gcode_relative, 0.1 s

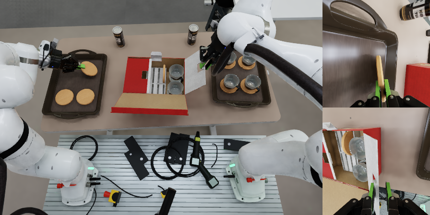R 382 -211 221, -8 35 -93, -8 -93 -35, 25. L 520 399 64, 17 -74 -65, 15 -63 76, 10. Camera -151 -9 959, 42 0 -91, -4 -100 -1

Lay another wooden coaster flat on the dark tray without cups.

T1 G91 G1 X0.0 Y0.0 Z0.0 A0.0 B0.0 C0.0 S24.2
T2 G91 G1 X-0.1 Y0.7 Z-0.7 A0.0 B0.1 C-0.2 S49.7
